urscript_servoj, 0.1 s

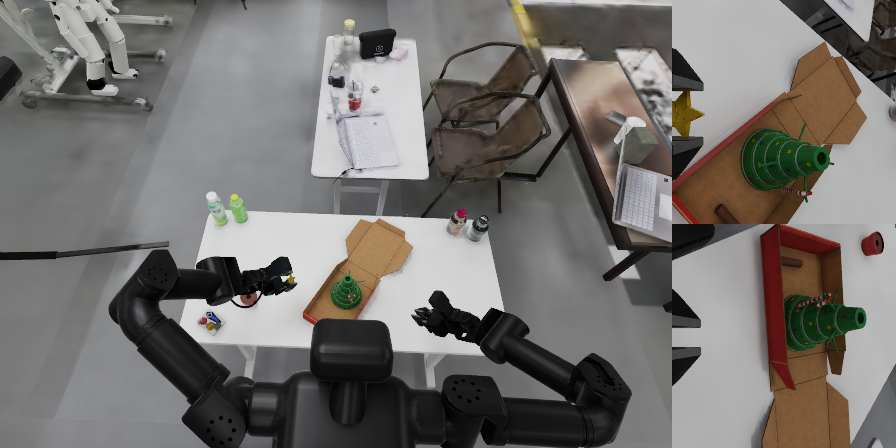R joints -63 -91 99 -128 -56 15 11, 343 -245 157, 41 58 -71, 82 -58 0, 15. L joints -126 48 -169 -116 75 -8 1, 440 183 192, 41 -56 -72, -89 -42 -18, 36. Camera -103 28 1376, 55 1 -84, 3 -100 1
servoj([-1.0957, -1.5873, 1.7234, -2.2274, -0.9822, 0.2643, 0.1962]) # right
rq_move(218) # right
servoj([-2.2044, 0.8454, -2.9433, -2.0307, 1.3064, -0.1438, 0.0187]) # left
rq_move(169) # left

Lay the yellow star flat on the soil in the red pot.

rq_move(217) # right
servoj([-2.2308, 0.8917, -2.8854, -1.9941, 1.2225, 0.0507, -0.1198]) # left
rq_move(194) # left
